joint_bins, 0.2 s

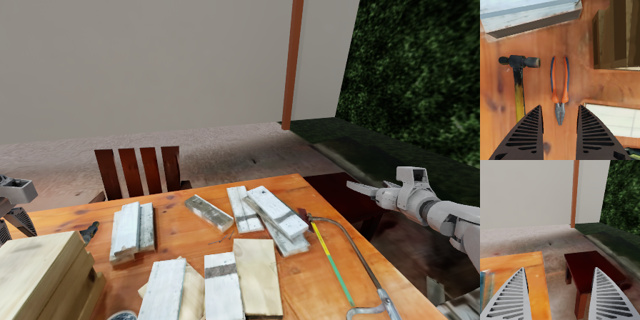R joints -78 -14 30 -130 12 -55 22, 469 -432 190, 95 0 -32, 0 -100 0, 119. L joints -57 72 158 -51 -25 -17 -72, 278 668 119, 0 0 -100, -97 -24 0, 66. Base. Camera -118 25 589, 89 0 -45, 0 -100 -1

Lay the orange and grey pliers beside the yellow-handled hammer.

128 128 128 128 128 128 128 253 123 128 128 128 129 128 125 144 128 128 128
